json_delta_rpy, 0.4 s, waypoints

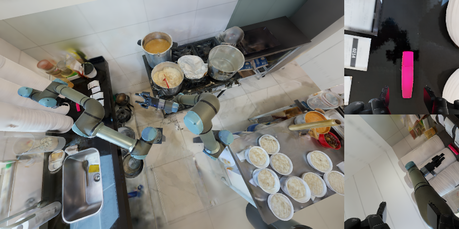R 248 399 339, 14 97 19, -54 23 -81, 61. L 273 1177 105, 13 7 -99, -50 87 -1, 53. Camera -67 105 996, 29 3 -96, 4 -100 -2

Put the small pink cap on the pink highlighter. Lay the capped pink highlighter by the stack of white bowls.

{"right": {"position": {"x": 0.3, "y": -0.3, "z": -0.5}, "rotation": {"roll": 0.3, "pitch": -0.1, "yaw": 0.0}}, "left": {"position": {"x": -1.7, "y": -8.3, "z": 32.7}, "rotation": {"roll": 0.8, "pitch": -0.2, "yaw": 0.2}, "grip": 0.60}}
